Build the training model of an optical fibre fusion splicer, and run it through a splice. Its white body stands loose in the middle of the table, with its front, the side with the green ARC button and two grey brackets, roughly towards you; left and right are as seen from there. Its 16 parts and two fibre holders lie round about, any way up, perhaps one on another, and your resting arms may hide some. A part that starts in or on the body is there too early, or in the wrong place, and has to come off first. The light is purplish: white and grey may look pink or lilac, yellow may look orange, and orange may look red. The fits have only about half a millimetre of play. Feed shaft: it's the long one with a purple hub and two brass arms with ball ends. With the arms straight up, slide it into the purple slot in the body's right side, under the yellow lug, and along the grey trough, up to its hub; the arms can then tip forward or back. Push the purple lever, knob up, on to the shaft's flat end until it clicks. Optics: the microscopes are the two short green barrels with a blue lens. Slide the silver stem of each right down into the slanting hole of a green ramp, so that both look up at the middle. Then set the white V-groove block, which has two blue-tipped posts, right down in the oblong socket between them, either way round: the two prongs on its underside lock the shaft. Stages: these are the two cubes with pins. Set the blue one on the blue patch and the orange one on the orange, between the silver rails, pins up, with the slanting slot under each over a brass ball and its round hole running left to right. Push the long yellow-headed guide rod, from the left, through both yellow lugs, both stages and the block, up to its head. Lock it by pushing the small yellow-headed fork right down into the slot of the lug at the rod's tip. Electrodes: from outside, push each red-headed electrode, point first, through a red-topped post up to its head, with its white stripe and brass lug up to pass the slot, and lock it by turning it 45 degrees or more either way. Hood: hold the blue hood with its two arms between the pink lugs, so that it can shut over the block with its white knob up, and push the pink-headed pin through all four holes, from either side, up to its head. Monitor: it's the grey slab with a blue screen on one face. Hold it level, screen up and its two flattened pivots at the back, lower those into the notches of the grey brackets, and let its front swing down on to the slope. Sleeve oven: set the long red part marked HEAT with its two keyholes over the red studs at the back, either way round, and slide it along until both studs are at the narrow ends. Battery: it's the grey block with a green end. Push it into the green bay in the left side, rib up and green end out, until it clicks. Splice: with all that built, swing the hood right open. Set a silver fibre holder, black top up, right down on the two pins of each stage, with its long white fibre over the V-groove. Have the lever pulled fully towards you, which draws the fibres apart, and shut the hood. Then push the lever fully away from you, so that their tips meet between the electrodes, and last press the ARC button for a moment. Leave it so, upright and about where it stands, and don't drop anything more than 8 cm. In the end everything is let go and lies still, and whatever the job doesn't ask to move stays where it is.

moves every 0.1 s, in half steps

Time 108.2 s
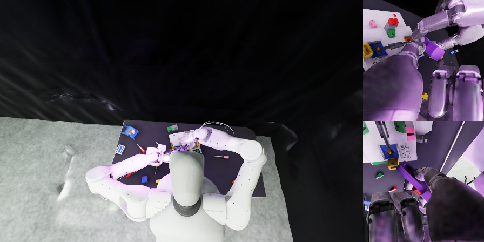C559 R513785369489599489584503446009e595699324 L507779361565515574575500434036e394740302

L502502505
L504502506
L507500504
L507500504
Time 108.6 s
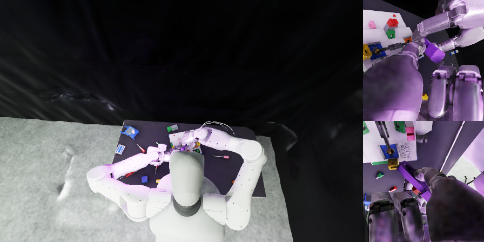C559 R513785369489599489584503446009e595699324 L508779362565515574575500434036e395740303

L505500504
L501500503500500500476
L500500500500500500476
L500500500500502500494
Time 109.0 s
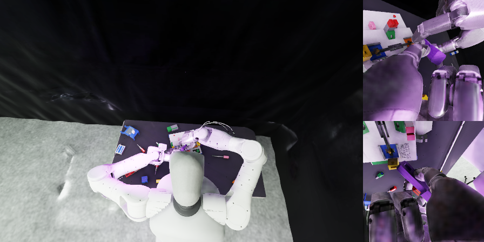C559 R513785369489599489584503446009e595699324 L508779362565515574575500434020e395741303

L502498501501502498495
L503498499500500500495
L501500498500500500495
L501500498500500500505
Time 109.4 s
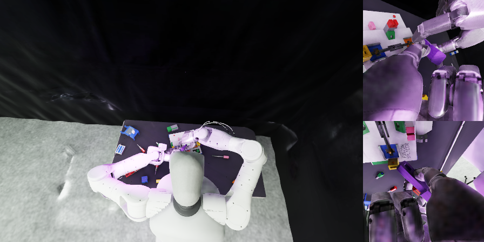C559 R513785369489599489584503446009e595699324 L508779362565515574575500434020e395741303

hold
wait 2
R500500500500500500517
R500500500500500500517
R500500500500500500508
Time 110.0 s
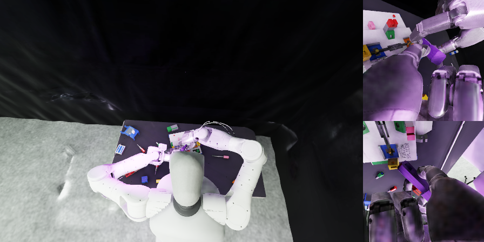C559 R513785369489599489584503446020e595699324 L509779362565515574575500434020e395741303

hold
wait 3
R502490501
R501480503
R503476503
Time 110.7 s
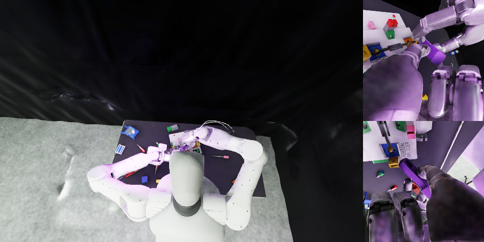C559 R513782370489599489584503446020e595698324 L509779362565515574575500434020e395741303

R503474503
R503476503
R504476501
R504474501
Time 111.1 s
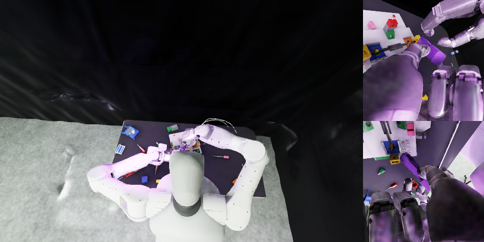C559 R514778370489599489584503446020e596696323 L509779362565515574575500434020e395741303

R503472503
R502482501
R500494500
hold
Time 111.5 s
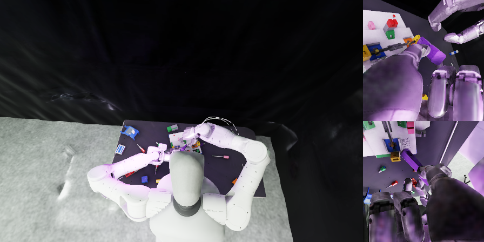C559 R514774371489599489584503446020e597694322 L509779362565515574575500434020e395741303

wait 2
R510496495500502500500
R522492493500504500500
R527492494500506500500
R525492494
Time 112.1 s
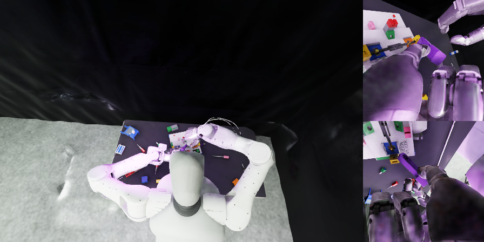C559 R518773369489599489583503444020e600693319 L509779362565515574575500434020e395741303

R526492492498504499500
R526492492
R525490494500504500500
R523492493
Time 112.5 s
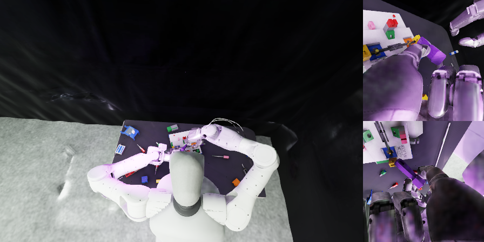C559 R523771368488599488581503442020e604692316 L509779362565515574575500434020e395741303

R523496493500504500500
R526496492500506500500
R527496494
R527498494500504500500
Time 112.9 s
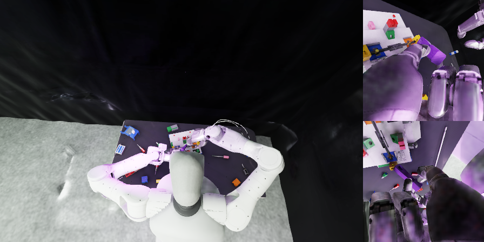C559 R529770366488599489579503439020e609691311 L509779362565515574575500434020e395741303

R526498492
R526496492500504500500
R526496492500506500500
R523498493
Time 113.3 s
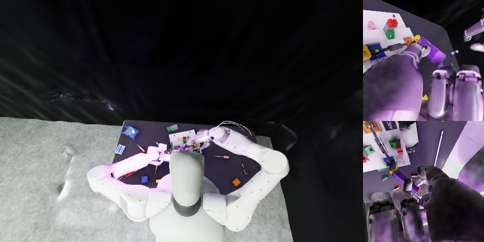C559 R534769364487599489577503437020e613691307 L509779362565515574575500434020e395741303

R523500493500504500500
R526502492
R528502493500504500500
R526502492500506500500
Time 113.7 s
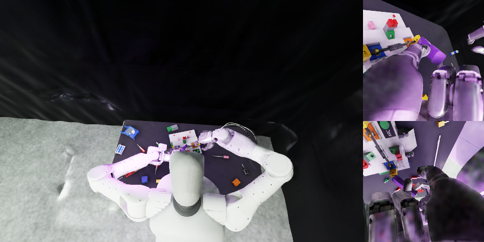C559 R540770362487599489575502434020e617692303 L509779362565515574575500434020e395741303

R526504492
R528504493501504498500
R526502492500504500500
R523502495500504500500
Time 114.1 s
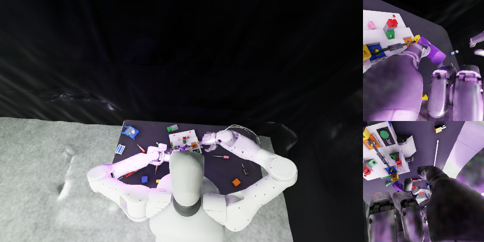C559 R545770361487599489573502432020e621693299 L509779362565515574575500434020e395741303

R523504493500504500500
R524506491498504499500
R526506492
R526506492500504500500
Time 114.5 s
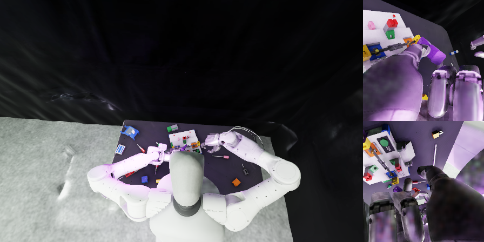C559 R550771359487599488572501430020e623694296 L509779362565515574575500434020e395741303

R526506492
R526506492500504500500
R524506491500506500500
R522506493
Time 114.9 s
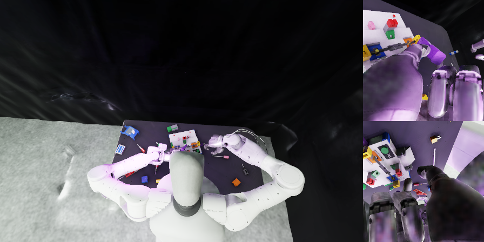C559 R555773357487598489569501428020e626696291 L509779362565515574575500434020e395741303

R523508493500504500500
R524510491
R524510491500504500500
R523510493
